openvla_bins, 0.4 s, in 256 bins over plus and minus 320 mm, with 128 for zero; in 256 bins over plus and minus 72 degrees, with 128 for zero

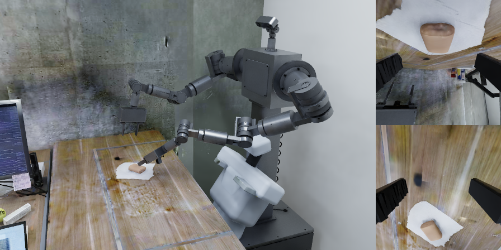R -363 52 2057, -20 93 31, 85 1 53, 80. L -232 195 1823, -68 43 59, -51 29 -81, 96. Camera 893, 0 -94 -34

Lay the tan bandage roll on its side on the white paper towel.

done
